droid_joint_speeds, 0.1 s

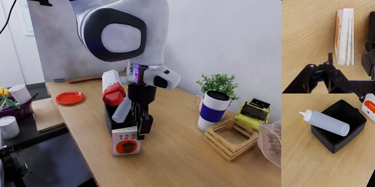R joints 16 24 -16 -135 18 157 11, 508 -26 84, 1 0 -100, 46 89 0, 54. Camera 275 -263 374, 62 65 -44, 75 -66 9

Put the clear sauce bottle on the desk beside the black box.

[0.12, -0.20, -0.16, -0.02, -0.12, -0.19, 0.06, 0.39]
